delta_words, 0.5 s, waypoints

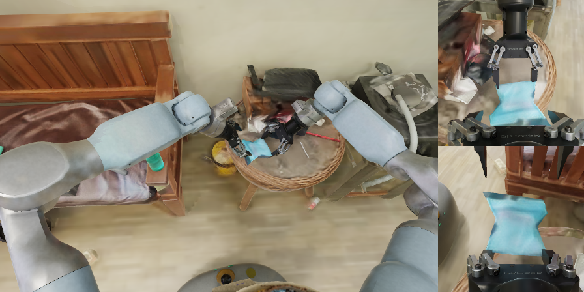R 171 820 447, -59 79 -19, -30 0 95, 74. L 95 739 428, 56 81 17, 29 0 -96, 101. Camera 939, 0 87 49, 100 0 0

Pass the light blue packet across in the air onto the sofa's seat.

R right 0 close 41 L right 45 down 68 away 8 tipaway 0 open 1
